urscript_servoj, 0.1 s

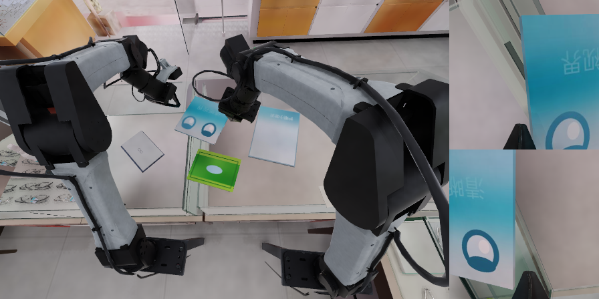R joints 30 120 99 -54 -7 48, 392 23 81, 17 24 -96, -27 -92 -28, 0. L joints 8 129 104 -58 25 29, 468 226 46, 18 -40 -90, -40 -86 30, 0. Camera 67 3 541, 42 7 -90, 8 -100 -4
servoj([0.5271, 2.0891, 1.7331, -0.9440, -0.1259, 0.8427]) # right
rq_move(255) # right
servoj([0.1480, 2.2443, 1.8119, -1.0056, 0.4356, 0.4974]) # left
rq_move(255) # left

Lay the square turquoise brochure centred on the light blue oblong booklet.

servoj([0.5321, 2.1605, 1.7165, -0.8449, -0.1686, 0.8800]) # right
servoj([0.1494, 2.2599, 1.8089, -0.9991, 0.4651, 0.5143]) # left
